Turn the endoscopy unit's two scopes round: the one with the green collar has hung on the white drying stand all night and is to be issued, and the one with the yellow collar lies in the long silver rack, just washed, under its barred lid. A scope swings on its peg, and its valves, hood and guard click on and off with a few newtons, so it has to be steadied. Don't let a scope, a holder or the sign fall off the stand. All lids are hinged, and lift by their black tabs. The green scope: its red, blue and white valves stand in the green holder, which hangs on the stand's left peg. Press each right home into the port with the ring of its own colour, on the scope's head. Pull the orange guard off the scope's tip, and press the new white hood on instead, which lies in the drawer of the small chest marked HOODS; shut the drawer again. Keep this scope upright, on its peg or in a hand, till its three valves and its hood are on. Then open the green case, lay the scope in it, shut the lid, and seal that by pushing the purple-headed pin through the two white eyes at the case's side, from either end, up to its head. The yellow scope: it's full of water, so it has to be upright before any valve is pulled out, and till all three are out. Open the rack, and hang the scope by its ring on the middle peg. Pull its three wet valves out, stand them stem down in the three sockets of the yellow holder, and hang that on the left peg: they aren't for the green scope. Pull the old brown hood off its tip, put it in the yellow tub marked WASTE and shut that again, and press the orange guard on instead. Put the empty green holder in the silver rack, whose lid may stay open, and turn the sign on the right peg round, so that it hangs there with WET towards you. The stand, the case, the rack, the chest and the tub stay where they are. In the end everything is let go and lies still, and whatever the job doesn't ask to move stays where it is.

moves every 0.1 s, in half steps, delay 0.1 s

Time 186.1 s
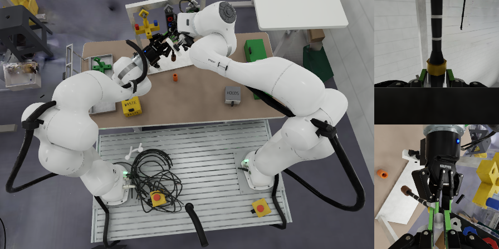C570 R481695424444574538458436564017e593653309 L479705440575480563436500577048e400654305

R500500500445576539490 L501494504500500500516
R500500500445574537490 L500496502500500500507
R498500498445574537490 L481504482
R498500500447576537490 L461510466
R498502500447576537490 L448514450
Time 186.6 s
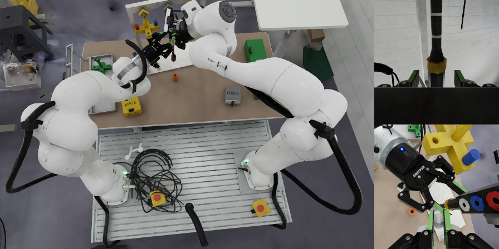C570 R481695424445574539537480591017e592653308 L474707436575480563435500576060e396653302

R498502500445576537490 L452514451504500501500
R498500502445576539490 L464520451508498506500
R497498503445574539490 L470522449510498510500
R477484489484550520490 L469522445512498509500
R460470476518526498490 L470522447514498509500
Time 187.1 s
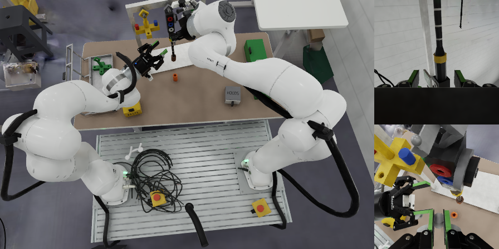C570 R480694424448574543580525555017e591653307 L466712425575480563434491575060e387652295

R447464465530524495490 L470526447515498511500
R462470478528524496490 L472524447515496511500
R461468490528524496490 L469522445515496511500
R456466487528522496490 L472524447514498509500
R473478498516514496490 L483512469508500506500
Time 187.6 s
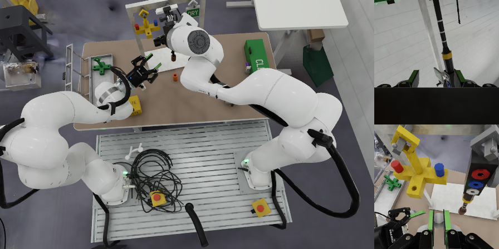C570 R467684416463560571591508541017e587653305 L458720411575480563434473570060e380652288

R476484503514512499490 L489508478505498505500
R474480504516514498490 L492506481505498505500
R464478496518514498490 L486510476505498503500
R482488500510508498490 L491504486
R487488507508506500490 L496500491502500502500
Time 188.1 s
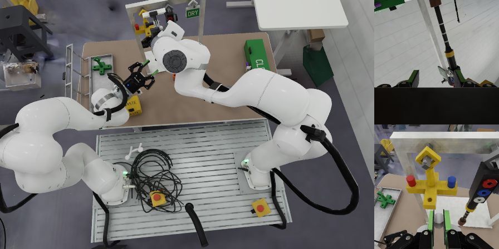C570 R461679416471552581595502533017e583654308 L456722407575480563434469568060e377653285

R486492503508506500490 L499500494
R481490498508508500490 L496502493
R485490499508506498490 L496502493502500502500
R486492501508506498490 L496500493
R485492499506506501490 L496500493
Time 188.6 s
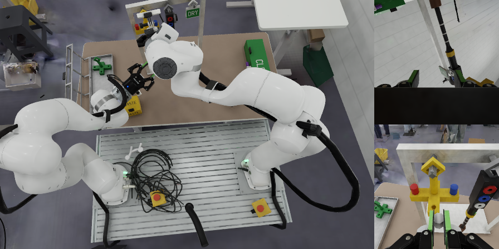C570 R458677416476546585596499528017e581655310 L455722406575480563434467568060e376653284

R486492501506506501490 L497500495
R490494502 L497498495502500502500
R494500501 L497498497
L497498497
hold
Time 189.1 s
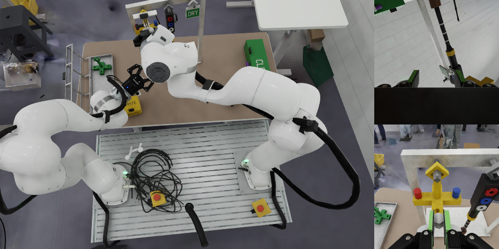C570 R457676416478544587597499525017e580655312 L455723405575480563434466567060e376653284

hold
hold
hold
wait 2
R495502515 L500500500535492529500
R491506533 L500500500569482558500
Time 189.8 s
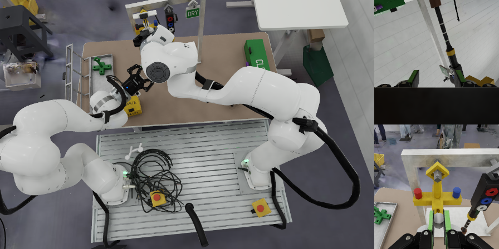C570 R456676418478544587597499525017e579656314 L454722405575480563439444556060e376653283

R489508541 L500500502576478563500
R490506535 L504504501571480560500
R494500518 L502504502543488535500
R496500511 L500502502546486539500
R496502511 L502500502571480558500
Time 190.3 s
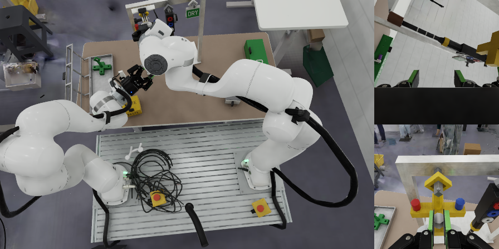C570 R454678425478544587597499525017e577657319 L454722405575480563469405508060e379652283

R498510509 L502500502569480558500
R499514504 L502504502556484547500
R500514500 L500502502548486540500
R502512500 L500502502548486538500
R502514500 L502502502548486540500
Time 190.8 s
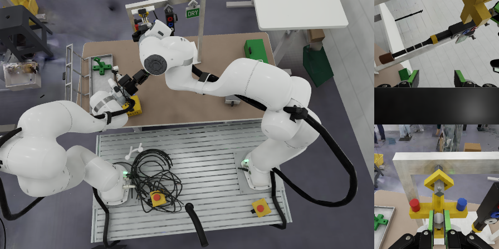C570 R454681426478544587597499525017e576657320 L454722406575480563517413453060e381652282

R502516500 L502504502548486540500
R502510500 L502502502530492524500
L500502502508498506500
hold
hold
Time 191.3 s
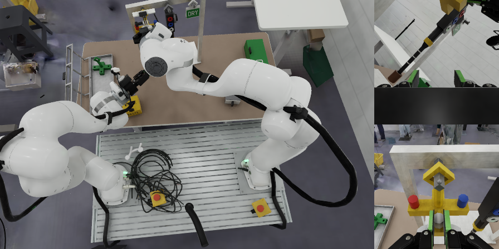C570 R454683426478544587597499525017e576657320 L454722406575480564535431437060e382652282

hold
hold
hold
hold
hold
R500500500500500500514 L494512491485498505500
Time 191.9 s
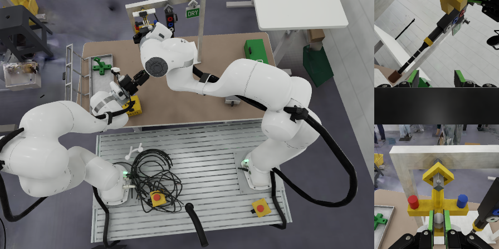C570 R454683426478544587597499525017e576657320 L454723406575482564536429439060e380653278

R500500500500500500509 L488524482470496513500
R500500500500500500509 L484520473465496516500
L481522471465496516500
R506490474 L484528475465496516500
R513482448 L486524476464496514500
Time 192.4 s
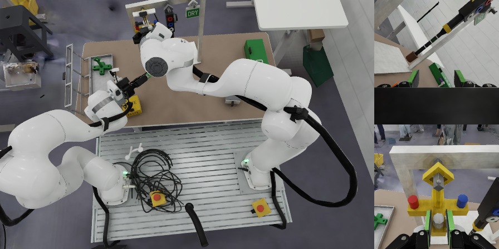C570 R454681423478543587597499525025e578656317 L449731400572514568549420466060e375655268

R524492443496494499500 L486522476464498514495
R530514462491490498500 L484526477465498516495
R536538496488482501507 L484526475467498516500
R540550505485478499507 L484524475467496516500
R543556507484476500510 L484526473467498516500
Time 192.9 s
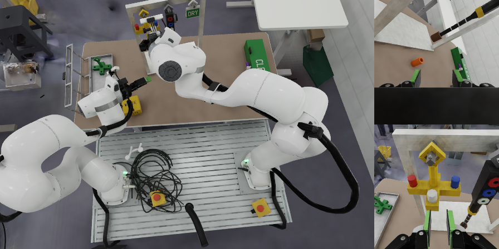C570 R463688417467551579592502538032e585654307 L445738394565546561561421494054e371657263

R540552503484476500500 L482526473465498516500
R539552501484476500509 L479528470465498518500
R539552501484476500505 L474530467464496523500
R539552501484476500509 L473534461461496527500e587504423
R537552502484474500505 L468540458460496530500e593506432
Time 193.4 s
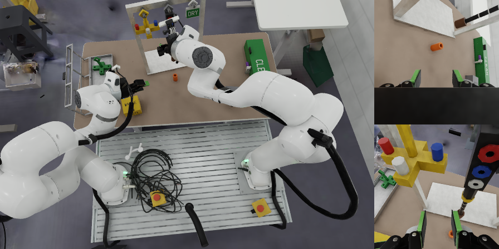C570 R474702419452562562583508556044e591653305 L440744388555570546573433515054e374659258

R533552503488474501508 L466536459466496530495e580508447
R530552506490474502500 L469524464473498527495
R527554508492474502508 L476518465479500525500
R523552511495474503505 L470522466480500529500
R518552514499474504505 L465518465483500535500
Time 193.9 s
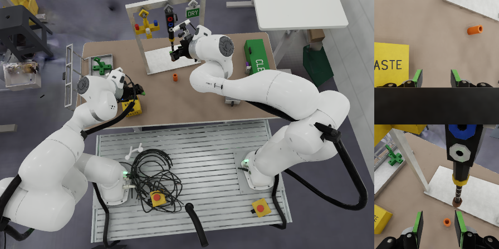C570 R482715421440565547570514571055e595653308 L433751380535589530586457528049e389660249

R514554517503472505500 L463518461486504536500
R509550521506474507500 L460516460490504537500
R501530514505482505500 L476508477494502520500
R500532518508480506500 L478510474495502522500
R497544523512474508500 L476512475493504522500
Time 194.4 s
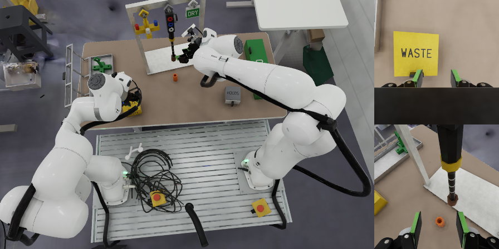C570 R486728426428560535552512585056e591654315 L424755371508598520595486528049e397663244

R500560537517472511500 L476508475495502522500
R496552538517474513500 L484504483497504513500
R492538527515478511500 L487506487496502511500
R495528522512482508500 L490504492498500509500
R492512510507490505500 L495500495
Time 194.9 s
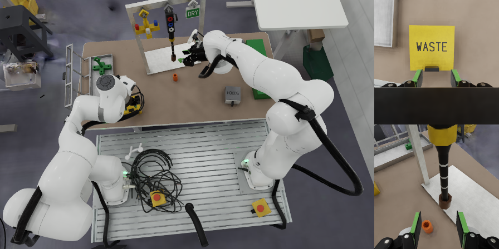C570 R488739433418551528534505594056e584656321 L421756368497599517596498527049e400664242

R492514508505492505500 L495500495
R494514508507490505500 L497500495500502502500
R497518513507490505500 L495500495
R494512512505492503500 L497500497498502502500
R492508508505492503500 L497502495
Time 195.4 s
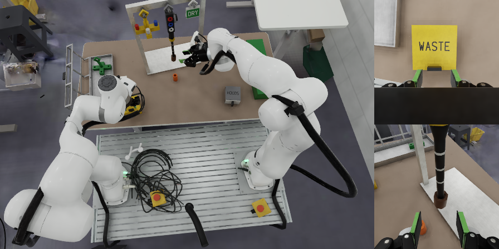C570 R487743435415547524528501596056e580657324 L420756367496599517597499526049e400664242

R494510508505492503500 L497500497e509504496
R495512507505492503500 L498500498500500502500e511504495
R495510507505494503500
R495504503 L501498496
R494500501
